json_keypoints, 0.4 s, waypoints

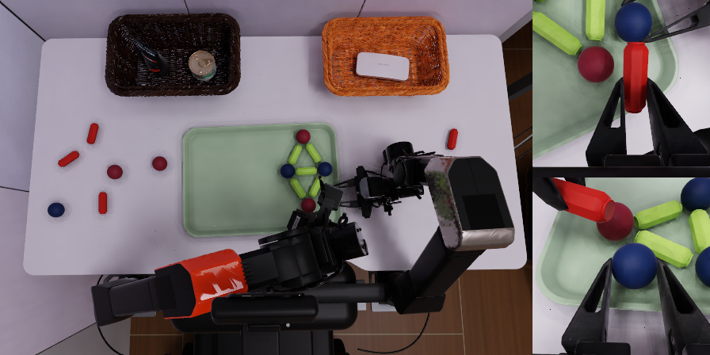R 225 -163 30, -7 96 -27, 100 7 0, 34. L 176 -128 72, 42 -26 -87, -42 -91 7, 17. Camera 145 -2 874, 15 -1 -99, -2 -100 0
{"right": {"points": [234.2, -278.4, 62.3, 198.3, -165.2, 29.9, 252.6, -161.2, 29.6]}, "left": {"points": [125.2, -96.8, 176.5, 168.0, -145.0, 73.6, 183.6, -111.1, 70.9]}}

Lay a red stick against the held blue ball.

{"right": {"points": [234.0, -278.2, 64.1, 215.4, -164.2, 29.9, 235.3, -162.7, 29.9]}, "left": {"points": [123.9, -102.4, 157.3, 169.3, -141.5, 52.9, 177.7, -123.3, 51.6]}}
